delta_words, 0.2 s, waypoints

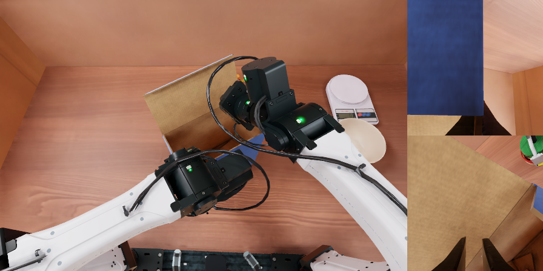R 36 456 323, -42 62 66, 67 71 -24, 16. L -90 501 188, -36 68 63, -87 -1 -49, 2. Camera 752, -4 90 44, 100 4 0

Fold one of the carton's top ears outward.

R right 24 up 11 near 24 tipaway 9 ccw 11 tipright 6 close 11 L close 2
